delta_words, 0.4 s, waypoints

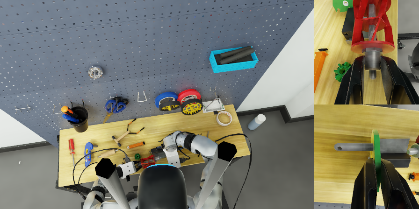R 63 1037 249, 1 100 -1, -97 0 -25, 6. L -75 1080 201, 78 49 39, 33 20 -92, 18. Camera 1128, 1 90 43, 100 -1 0

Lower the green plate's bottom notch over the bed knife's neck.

R right 3 down 3 near 4 tipnear 1 close 6 L tipaway 0 close 15
